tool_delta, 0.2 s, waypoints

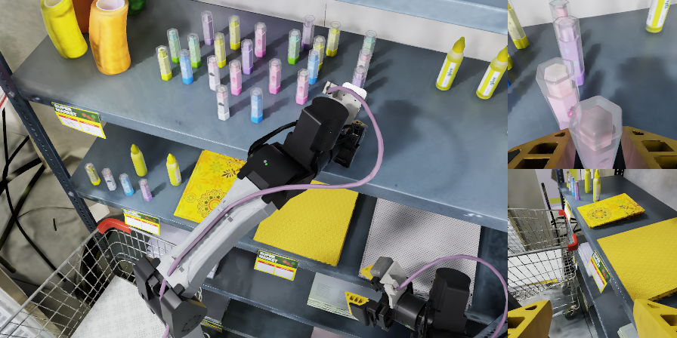R 205 933 377, -73 35 59, 63 0 77, 55. L 167 693 590, 51 37 78, 84 1 -55, 31. Camera 1124, 0 82 57, 100 0 0

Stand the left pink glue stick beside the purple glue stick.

R500499500501500501501 L506500495500500500483
